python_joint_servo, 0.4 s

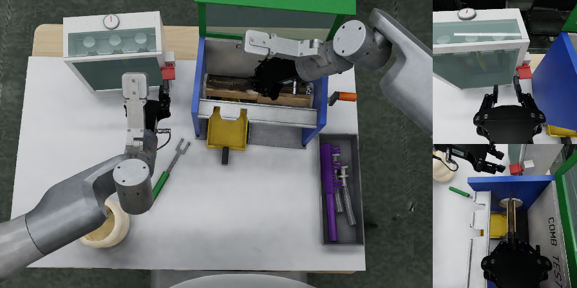R joints 79 34 -91 -76 46 26 51, 493 -30 183, 5 64 -77, 100 -8 -1, 5. L joints -36 53 68 -121 -82 12 65, 477 179 161, 84 1 -54, 1 -100 0, 37. Camera 176 40 1036, 22 0 -98, 1 -100 0
right.servo_j([1.383, 0.602, -1.591, -1.324, 0.807, 0.452, 0.884])
right.gripper.move(0.005)
left.servo_j([-0.628, 0.922, 1.182, -2.106, -1.429, 0.202, 1.128])
left.gripper.move(0.037)

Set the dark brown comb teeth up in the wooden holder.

right.servo_j([1.366, 0.597, -1.598, -1.315, 0.798, 0.437, 0.871])
right.gripper.move(0.000)
